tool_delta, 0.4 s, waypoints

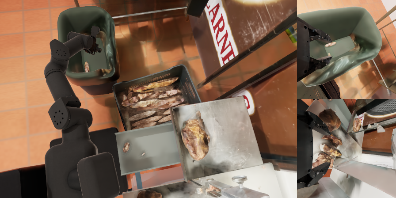R 160 1000 -480, 69 58 43, 53 -1 -85, 108. L -271 1358 714, -6 93 36, 97 14 -21, 61. Camera 1148, 9 96 25, 100 -9 0

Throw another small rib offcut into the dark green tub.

L540695402468500531501
